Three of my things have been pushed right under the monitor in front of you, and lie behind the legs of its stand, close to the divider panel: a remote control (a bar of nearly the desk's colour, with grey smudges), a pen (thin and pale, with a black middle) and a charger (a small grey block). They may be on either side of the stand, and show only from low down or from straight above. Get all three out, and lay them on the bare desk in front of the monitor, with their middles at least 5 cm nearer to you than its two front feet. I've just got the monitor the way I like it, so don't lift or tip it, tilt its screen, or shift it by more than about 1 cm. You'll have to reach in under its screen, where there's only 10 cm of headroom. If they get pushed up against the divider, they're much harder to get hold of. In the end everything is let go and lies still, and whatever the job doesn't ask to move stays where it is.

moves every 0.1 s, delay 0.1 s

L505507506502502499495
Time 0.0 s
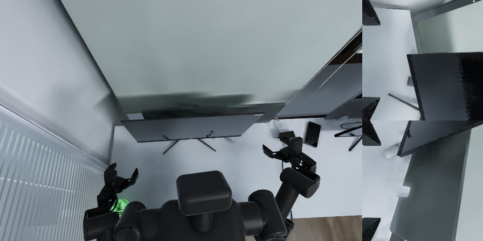C565 R618760340466560573591501541108e592750229 L428758307519558579597501476108e442722177

L509514513504504498495
L517526521506506497487e476500507
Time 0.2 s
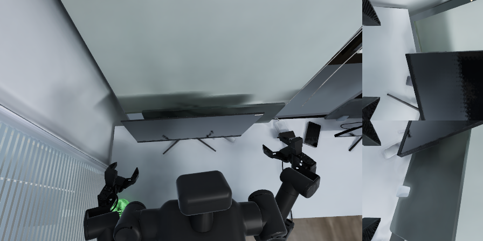C565 R618760340466560573591501541108e592750229 L429760309522555581596501473106e440722178

L523534529508508496489e469505514
L529543530508511494482
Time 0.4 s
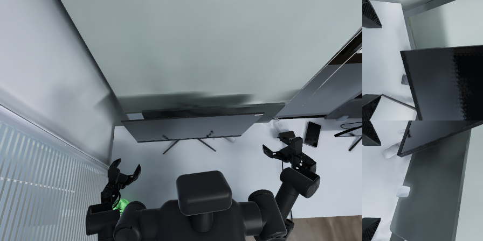C565 R618760340466560573591501541108e592750229 L433766315527549583595501468098e436724181

L529543534509511494487
L530543536509511494482
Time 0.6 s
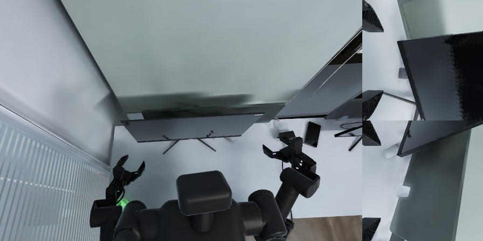C565 R618760340466560573591501541108e592750229 L439775322535542583592500461088e432729186

L529542537510510495487e488534544
L529541539509509496486e492533548
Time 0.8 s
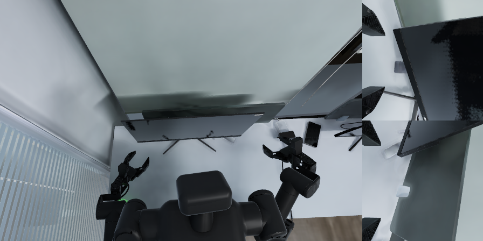C565 R618760340466560573591501541108e592750229 L445783329543535583589500454078e430736195

L528541540507508497491
L526534539504504498494
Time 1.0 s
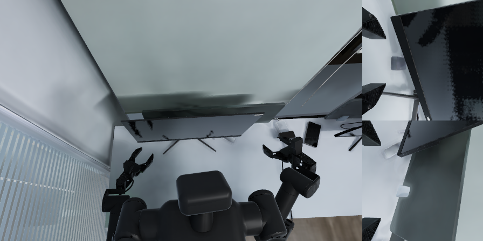C565 R618760340466560573591501541108e592750229 L450792337549530582586501449071e430742204

L523528538
L518517529
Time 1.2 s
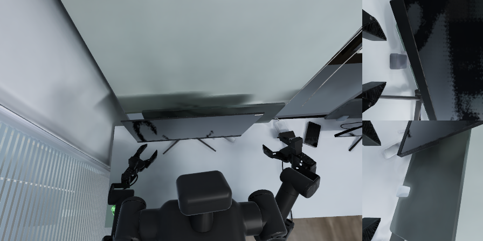C565 R618760340466560573591501541108e592750229 L455799344549529582586501449069e432747212

L512510520e498507523
L505505510e495502512
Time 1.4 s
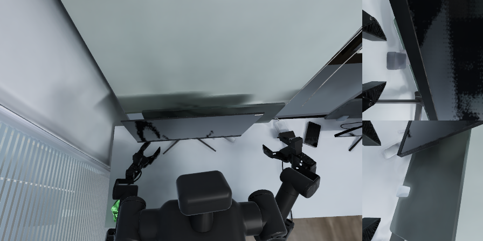C565 R618760340466560573591501541108e592750229 L457801348549528583586500449069e432749217

L503502503
hold
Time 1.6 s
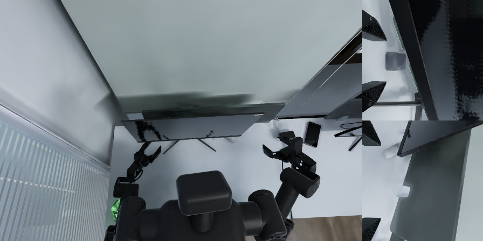C565 R618760340466560573591501541108e592750229 L458802349549528582586500449069e432749218

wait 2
L504504509
L508510517
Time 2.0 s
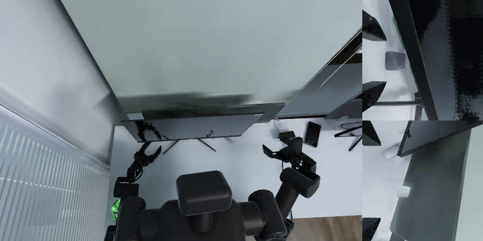C565 R618760340466560573591501541108e592750229 L458802350549529582586501449069e432750220

L513511523
L515510525
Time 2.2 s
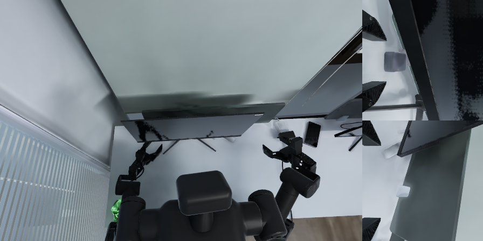C565 R618760340466560573591501541108e592750229 L460805354549529582586501449069e433751224

L515505525e500504526
L514502523e498502524
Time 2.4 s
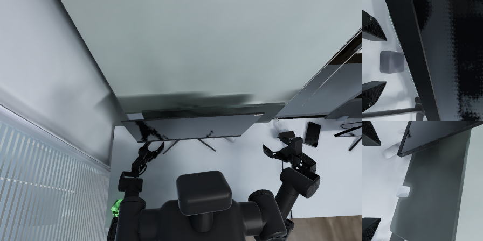C565 R618760340466560573591501541108e592750229 L463807359549528583586500449069e434752229

L512502519
L511502516
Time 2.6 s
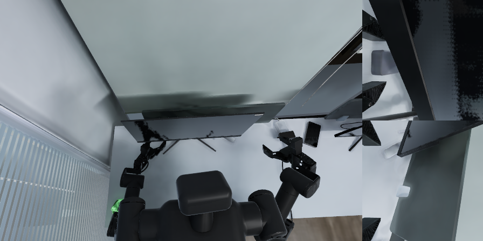C565 R618760340466560573591501541108e592750229 L466807363549528582586501448069e434753233

L507501509500500499460
L503500503500500499460
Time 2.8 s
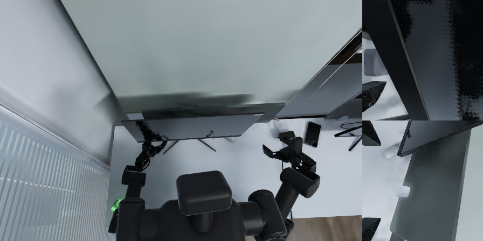C565 R618760340466560573591501541108e592750229 L467807365549528582586500449061e435753235

L500501500500500500460e496499501
L501500500500500500460
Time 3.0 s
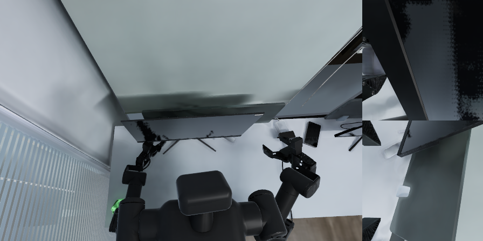C565 R618760340466560573591501541108e592750229 L467807365549528582586500449044e435753236

L501500500500500500460
L500500500500500500460
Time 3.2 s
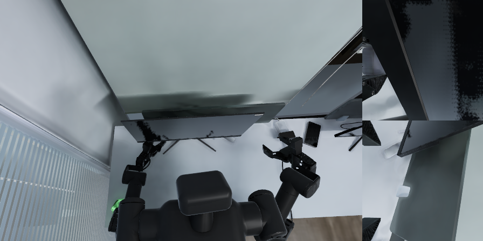C565 R618760340466560573591501541108e592750229 L467807365549528582586500449044e434753236

L497497495
L493494490
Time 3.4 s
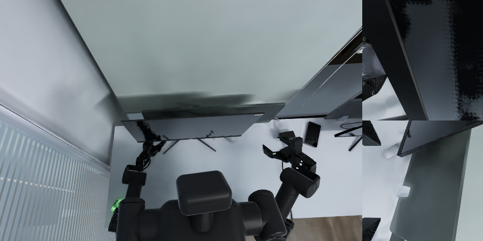C565 R618760340466560573591501541108e592750229 L467806365550528582586500448044e434753235

L491495487
L492497488
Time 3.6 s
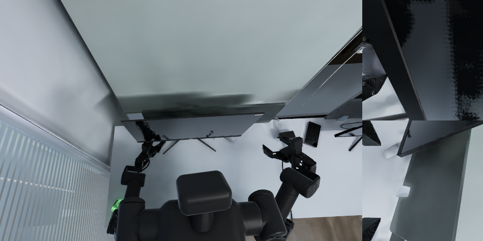C565 R618760340466560573591501541108e592750229 L466805363549528582586501448044e433752233

L496499493
L498500497e493497498
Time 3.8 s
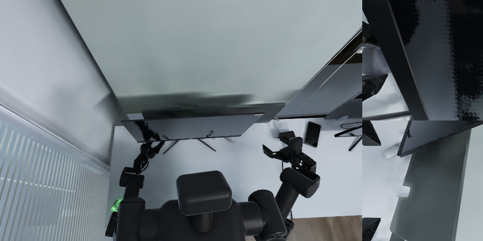C565 R618760340466560573591501541108e592750229 L465805361549528582586501448044e432752231

Le494498500
hold
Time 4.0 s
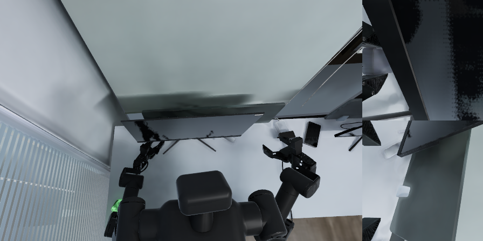C565 R618760340466560573591501541108e592750229 L464805361549528582586500449044e431751231

hold
hold
